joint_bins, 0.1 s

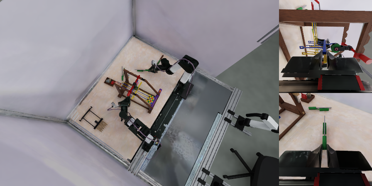R joints -9 95 21 51 -34 -17, 367 -271 49, 83 45 -33, 49 -87 3, 15. L joints -10 107 35 72 48 -89, 367 96 159, 55 -83 -1, 0 -1 100, 12. Camera 128 300 1298, 15 -24 -96, -84 -54 1

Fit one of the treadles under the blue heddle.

126 131 135 116 115 119 0 128 128 128 128 128 128 0
